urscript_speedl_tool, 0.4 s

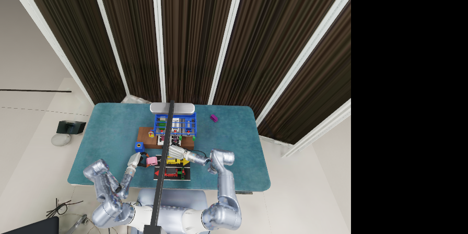R 5 1155 537, 1 86 51, -100 0 3, 27, tips -21 97 107, -39 120 132, -34 77 77, -48 82 64, -65 80 58. L -187 1216 468, 80 59 13, -16 0 99, 56, tips -4 90 126, 11 134 149, 13 82 72, 32 78 72, 49 80 66. Camera 1273, 0 82 57, 100 0 0

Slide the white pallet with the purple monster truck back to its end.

speedl(in_tool([-0.001, 0.014, 0.055, 0.01, 0.02, 0.00]), a=5) # right
rq_move(174) # right
set_thumb([0.000, 0.000, 0.000]) # right
set_index([0.000, 0.000, 0.000]) # right
set_middle([0.000, 0.000, 0.000]) # right
set_ring([0.000, 0.000, 0.000]) # right
set_little([0.000, 0.000, 0.000]) # right
speedl(in_tool([0.000, 0.000, 0.000, 0.00, 0.00, 0.00]), a=5) # left
rq_move(106) # left
set_thumb([0.000, 0.000, 0.000]) # left
set_index([0.000, 0.000, 0.000]) # left
set_middle([0.000, 0.000, 0.000]) # left
set_ring([0.000, 0.000, 0.000]) # left
set_little([0.000, 0.000, 0.000]) # left
